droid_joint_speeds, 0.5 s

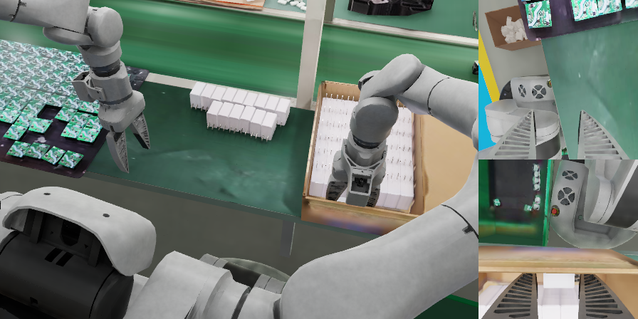R joints 24 -41 -128 -89 -27 48 42, 522 -202 42, 10 1 -100, -17 98 -1, 70. L joints -54 52 159 -114 136 -24 49, 442 280 91, -1 -9 -100, 100 -9 0, 72. Camera -192 -234 949, 62 25 -75, 38 -93 0

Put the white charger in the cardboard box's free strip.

[0.31, -0.03, 0.05, 0.03, 0.38, 0.27, 0.28, 0.40, 0.00, 0.00, 0.00, 0.00, 0.00, 0.00, 0.00, 0.40]
